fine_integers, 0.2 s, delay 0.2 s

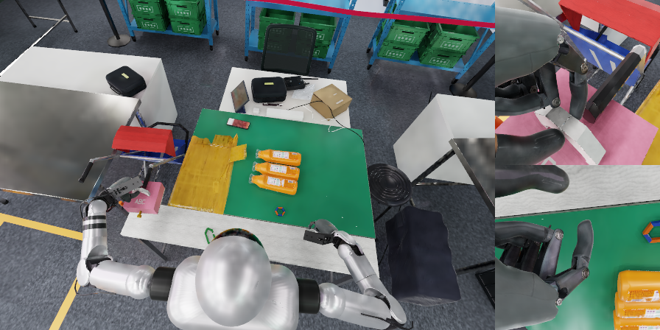R 315 -328 173, 7 47 -88, 91 32 25, 29, tips 18 103 119, 8 131 139, -4 97 79, -24 102 82, -45 98 76. L 408 507 279, 26 -49 -84, -95 1 -30, 14, tips 6 -110 110, -3 -125 139, -11 -95 78, -31 -98 78, -52 -94 71. Camera -85 -23 1341, 54 2 -84, 8 -100 3
31471,-32834,17307,-15844,-23807,-6615,2894,1759,10261,11885,850,13087,13887,-418,9687,7862,-2377,10197,8232,-4516,9846,7570,40833,50738,27934,19474,-21197,8348,1442,592,-10998,10957,-341,-12500,13925,-1137,-9529,7766,-3095,-9831,7824,-5161,-9411,7129

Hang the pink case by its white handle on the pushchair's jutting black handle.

31462,-32812,17294,-15857,-23811,-6632,3226,1788,10327,11808,857,13005,13855,-419,9687,7861,-2378,10201,8221,-4516,9846,7570,41865,50268,28049,19238,-21401,8429,0,591,-10998,10958,-343,-12509,13930,-1137,-9529,7766,-3095,-9831,7824,-5161,-9412,7129
